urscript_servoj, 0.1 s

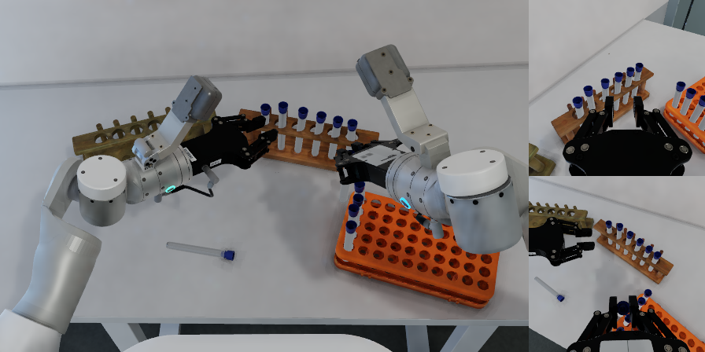R joints 70 51 -65 -121 114 41 -53, 486 -81 245, 69 34 -65, 44 -90 0, 14. L joints -34 26 28 -85 -26 24 -35, 579 32 177, 57 -78 -24, -81 -59 0, 23. Camera 24 7 878, 56 3 -83, 1 -100 -3
servoj([1.2282, 0.8916, -1.1349, -2.1082, 1.9886, 0.7099, -0.9288]) # right
rq_move(206) # right
servoj([-0.5998, 0.4613, 0.4867, -1.4873, -0.4464, 0.4240, -0.6133]) # left
rq_move(174) # left

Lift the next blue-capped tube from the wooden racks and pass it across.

servoj([1.1983, 0.9977, -1.1219, -2.1992, 1.9722, 0.7004, -0.8921]) # right
rq_move(255) # right
servoj([-0.5973, 0.4313, 0.4911, -1.4197, -0.4180, 0.4025, -0.5533]) # left
rq_move(175) # left
